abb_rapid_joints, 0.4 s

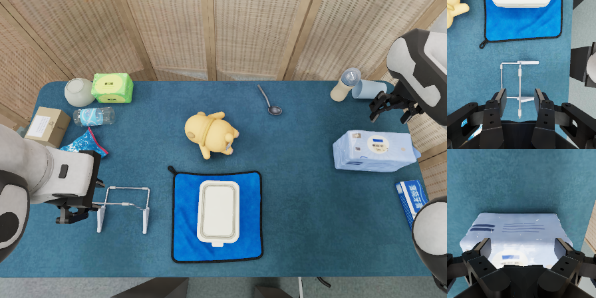R joints -24 46 14 -68 -15 97 -57, 655 -447 155, -29 -1 -96, 6 -100 0, 85. L joints 5 -43 7 -156 0 114 49, 315 298 293, 1 -8 -100, -100 -9 0, 38. Camera 239 8 849, 36 4 -93, 11 -99 0
T_ROB_R: MoveAbsJ [-24.4,46.5,14.4,-67.9,-15.1,96.6,-57.3], vmax, fine, tool0;
T_ROB_R: g_MoveTo 84.7;
T_ROB_L: MoveAbsJ [4.7,-42.8,6.7,-156.4,-0.2,113.6,49.4], vmax, fine, tool0;
T_ROB_L: g_MoveTo 38.4;

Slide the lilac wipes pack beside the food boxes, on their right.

T_ROB_R: g_MoveTo 85.0;
T_ROB_L: MoveAbsJ [-1.7,-42.6,17.6,-154.6,-16.7,109.2,57.1], vmax, fine, tool0;
T_ROB_L: g_MoveTo 38.7;
